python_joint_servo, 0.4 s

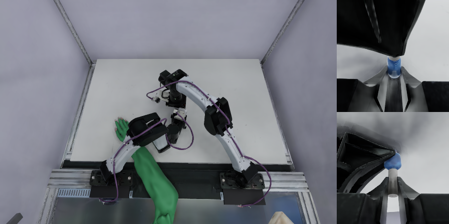R joints 41 142 135 -83 3 -43, 363 -33 75, 4 -3 -100, 99 -11 4, 16. L joints -57 135 47 86 -37 -2, 355 -38 25, 94 -33 -3, -33 -94 0, 20. Camera -164 13 945, 50 3 -87, 2 -100 -2
right.servo_j([0.709, 2.482, 2.356, -1.457, 0.044, -0.742])
right.gripper.move(0.016)
left.servo_j([-0.989, 2.354, 0.814, 1.505, -0.651, -0.042])
left.gripper.move(0.020)

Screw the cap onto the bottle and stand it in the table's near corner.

right.servo_j([0.654, 2.605, 2.568, -1.562, -0.001, -0.183])
right.gripper.move(0.000)
left.gripper.move(0.000)
